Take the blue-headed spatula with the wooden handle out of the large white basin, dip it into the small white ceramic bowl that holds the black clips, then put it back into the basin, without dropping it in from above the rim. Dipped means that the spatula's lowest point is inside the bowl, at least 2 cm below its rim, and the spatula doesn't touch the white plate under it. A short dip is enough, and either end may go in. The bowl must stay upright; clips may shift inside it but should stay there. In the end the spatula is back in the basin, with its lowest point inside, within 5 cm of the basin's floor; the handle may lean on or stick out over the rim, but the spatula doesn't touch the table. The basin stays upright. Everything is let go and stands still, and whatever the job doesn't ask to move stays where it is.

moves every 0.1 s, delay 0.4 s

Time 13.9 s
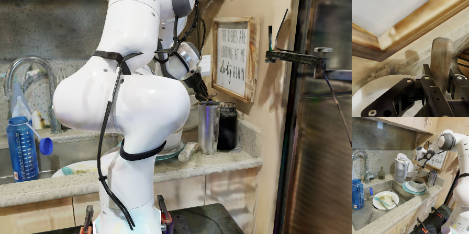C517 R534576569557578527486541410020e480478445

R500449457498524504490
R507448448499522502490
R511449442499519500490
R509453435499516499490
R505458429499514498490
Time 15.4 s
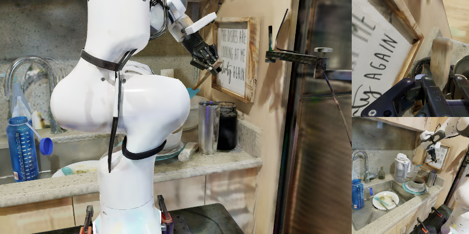C517 R535535519564575482435540435020e473456416

R481495459498498499490
R477497457498497498490
R473499453497497498490
R478499461498497498490
R475501462498497498490
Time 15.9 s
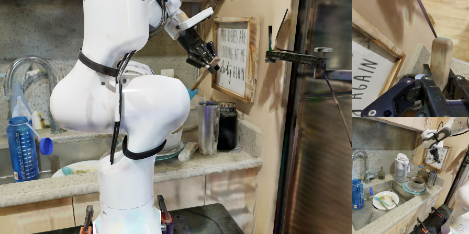C517 R531532506564573478434539436020e473452406

R473503462497497498490
R470504461497497498490
R474504467498497498490
R476504471498497498490
R479504474498498499490
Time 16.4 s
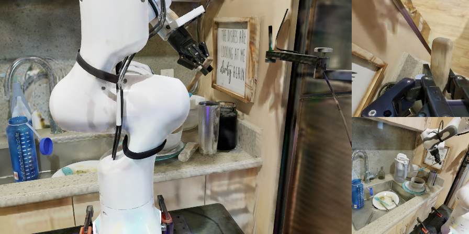C517 R523532492566571475435537434020e472450394

R481504476
R483505479499498499490
R484504481
R486504483
R487503485499499501490
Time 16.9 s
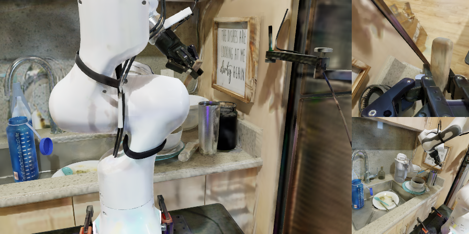C517 R515533484568568474437537432020e471449387

R488503486
R487504486
R487504486499500501490
R488504487
R490504489
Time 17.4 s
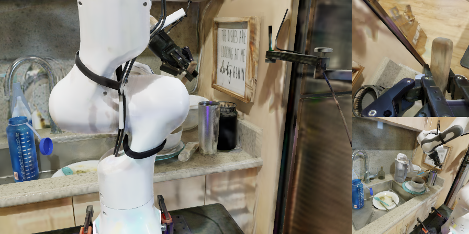C517 R511534479570566474439538431020e471449384

R491503491
R492503491
R494502493
R496501495
R499500497
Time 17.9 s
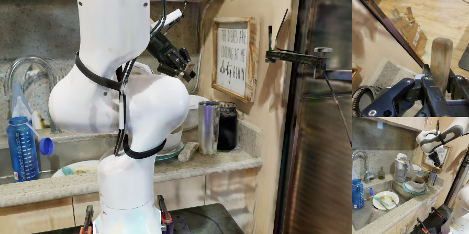C517 R509534477571565474439538430020e471449383

hold
hold
hold
R501501501
R501501502
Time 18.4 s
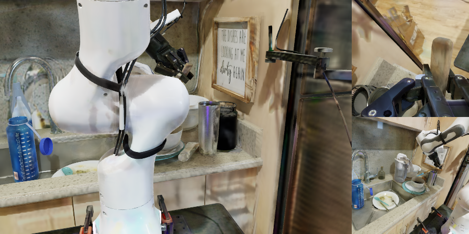C517 R507535475570567474439537430020e471449381

R500501502
R500501502
R500501502
R500501502
R500501502
R500501502
R500501502
R500501502
R500500502
R500500502
R500499502
R500499502
R500499502
R500499502
R500514503
R500525503
R499533502
R500529499
R500527498
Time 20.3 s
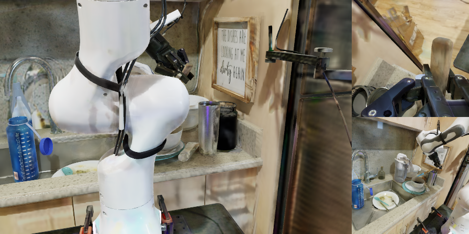C517 R507535475570567474439536430020e471449381

R500523498502501499490
R500521497
R500519497
R501517497
R501515497503501499490
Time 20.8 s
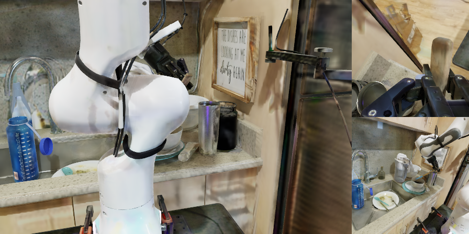C517 R507543477569567473439534428020e470449386

R501514497502501499490
R502513497502501498490
R502513497503501498490
R502511497503501498490
R502508497503501498490
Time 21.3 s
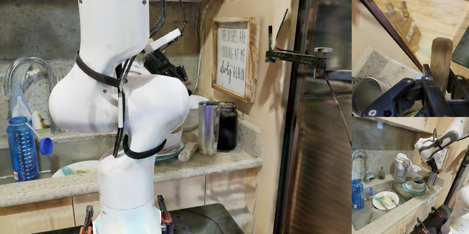C517 R506549477569567473439533428020e470449388

R502505497503501498490
R502504497503501498490
R502503497503501498490
R503503497502500498490
R503501498
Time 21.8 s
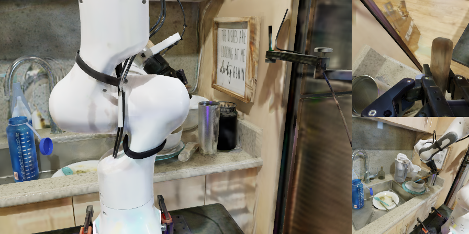C517 R506552477569568473439533428020e470449390

R503499499
R502498499
R501497500
R500497500
R499498500
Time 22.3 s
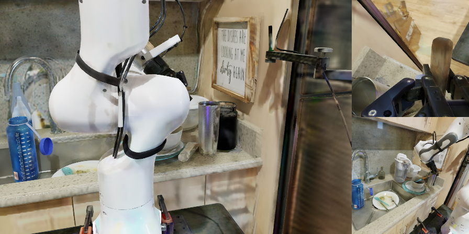C517 R506553476569567473438535429020e470449390

hold
hold
hold
hold
hold
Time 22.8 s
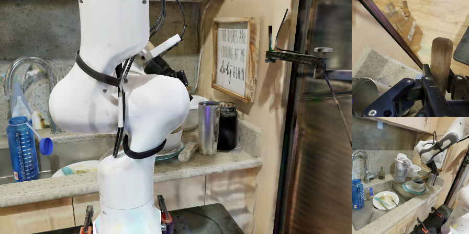C517 R507553476570567474439536429020e470449389

R500477500
R500453500
R509440506500501500490
R516436513500501501490
R525452520500501503490
R532469526500501503490
R537482530499501503490
